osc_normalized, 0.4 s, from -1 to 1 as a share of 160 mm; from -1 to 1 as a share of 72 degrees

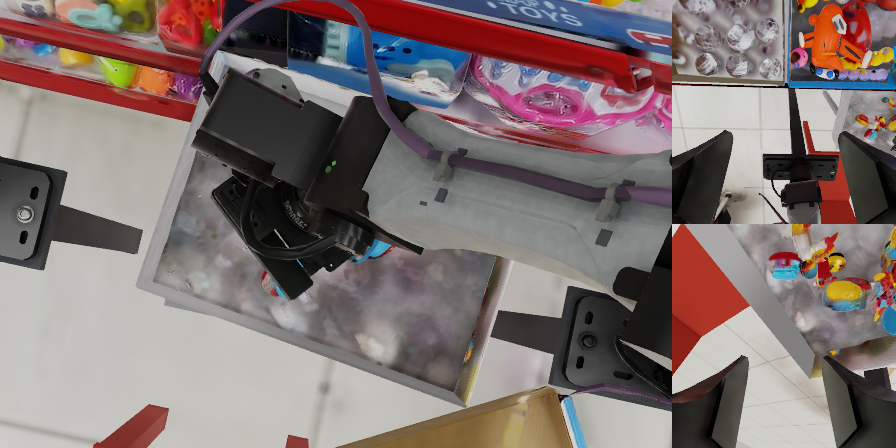R 24 -2 203, -13 20 -97, 75 -62 -23, 61. L 276 360 538, 45 1 -89, 3 -100 1, 87. Camera -5 5 948, 7 -2 -100, 22 -98 4

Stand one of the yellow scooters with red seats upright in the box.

[-0.004, -0.001, 0.010, -0.001, -0.005, 0.005, -0.39, 0.000, 0.000, 0.000, 0.000, 0.000, 0.000, -1.00]
